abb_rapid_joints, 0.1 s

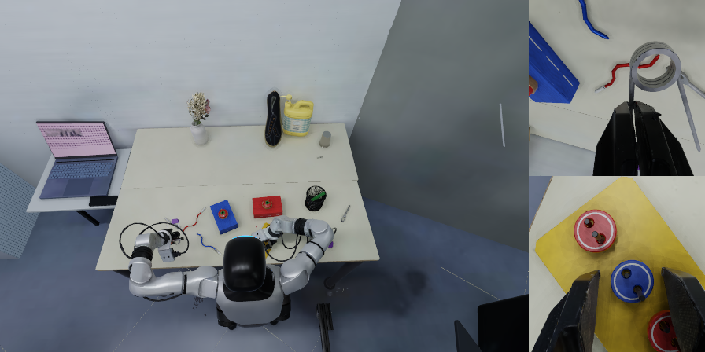R joints -76 -54 94 -9 34 15 44, 207 -44 17, -22 45 -87, 91 41 -2, 36. L joints -53 115 -64 -5 69 -46 17, 235 301 116, 45 -23 -86, 0 96 -26, 2. Camera -195 -49 1213, 54 -1 -84, -5 -100 -1
T_ROB_R: MoveAbsJ [-76.3,-54.2,94.3,-9.3,33.9,14.8,44.2], vmax, fine, tool0;
T_ROB_R: g_MoveTo 36.3;
T_ROB_L: MoveAbsJ [-52.5,115.1,-64.0,-4.5,68.6,-45.8,17.3], vmax, fine, tool0;
T_ROB_L: g_MoveTo 2.3;

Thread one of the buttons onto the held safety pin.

T_ROB_R: MoveAbsJ [-76.4,-54.2,94.3,-9.0,33.7,14.5,44.4], vmax, fine, tool0;
T_ROB_R: g_MoveTo 36.5;
T_ROB_L: MoveAbsJ [-51.4,117.1,-67.6,-7.1,77.4,-34.5,30.3], vmax, fine, tool0;
T_ROB_L: g_MoveTo 0.0;
